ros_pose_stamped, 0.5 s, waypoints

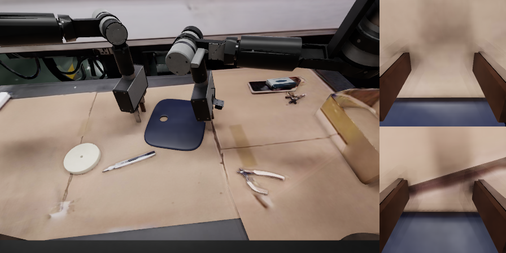R 559 -70 20, -4 -24 -97, -99 17 -1, 47. L 602 186 14, 0 0 -100, 98 -17 0, 47. Base. Head 0 50. Camera 134 1 499, 64 0 -77, 0 -100 -1
right_pose: {position: {x: 0.5585, y: -0.0702, z: 0.0196}, orientation: {x: 0.638, y: -0.760, z: 0.080, w: 0.091}}
right_gripper: {position: 0.0467}
left_pose: {position: {x: 0.6024, y: 0.1865, z: 0.0137}, orientation: {x: 0.766, y: 0.643, z: 0.001, w: 0.001}}
left_gripper: {position: 0.0470}
base: {forward: 0.0000, left: 0.0000, turn_left: 0.000}
head: {pan: 0.000, tilt: 0.872}

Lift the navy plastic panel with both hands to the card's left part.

right_pose: {position: {x: 0.5588, y: -0.0632, z: 0.0169}, orientation: {x: 0.642, y: -0.760, z: 0.060, w: 0.074}}
right_gripper: {position: 0.0452}
left_pose: {position: {x: 0.6023, y: 0.1863, z: 0.0137}, orientation: {x: 0.765, y: 0.644, z: 0.000, w: 0.001}}
left_gripper: {position: 0.0459}
base: {forward: 0.0000, left: -0.0001, turn_left: 0.001}
head: {pan: 0.000, tilt: 0.871}
